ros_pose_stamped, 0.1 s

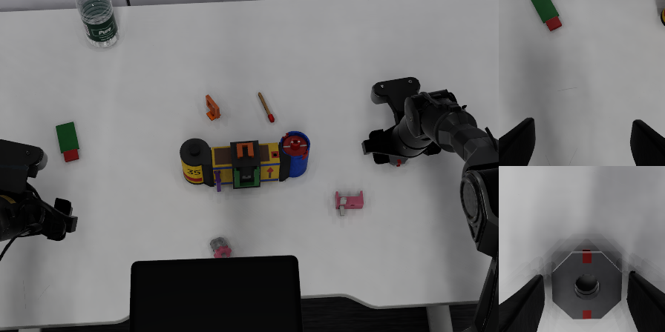R 384 -262 22, 25 3 -97, 14 -99 0, 59. L 237 288 174, 45 -13 -88, -27 -96 0, 66. Camera -193 17 1144, 45 -2 -89, -5 -100 0
right_pose: {position: {x: 0.3844, y: -0.2619, z: 0.0217}, orientation: {x: -0.989, y: -0.070, z: -0.126, w: 0.008}}
right_gripper: {position: 0.0587}
left_pose: {position: {x: 0.2367, y: 0.2877, z: 0.1740}, orientation: {x: 0.961, y: -0.131, z: 0.241, w: 0.033}}
left_gripper: {position: 0.0662}

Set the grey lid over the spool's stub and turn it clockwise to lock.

right_pose: {position: {x: 0.3841, y: -0.2617, z: 0.0201}, orientation: {x: -0.989, y: -0.071, z: -0.131, w: 0.005}}
right_gripper: {position: 0.0573}
left_pose: {position: {x: 0.2367, y: 0.2880, z: 0.1740}, orientation: {x: 0.961, y: -0.131, z: 0.241, w: 0.033}}
left_gripper: {position: 0.0667}
